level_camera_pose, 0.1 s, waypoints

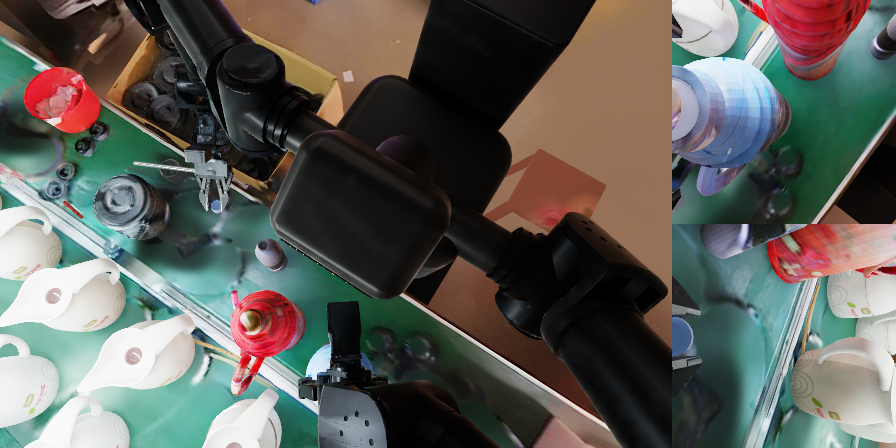R -311 950 315, -6 56 -83, -100 -1 7, 31. L 10 711 -87, -3 100 0, 100 3 3, 100. Camera 1076, 0 96 27, 100 0 0
R422738329494556417400499507031 L503678228497600500600503503100

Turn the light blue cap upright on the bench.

R424736330496557418400500505000 L503678228498600500600502504100
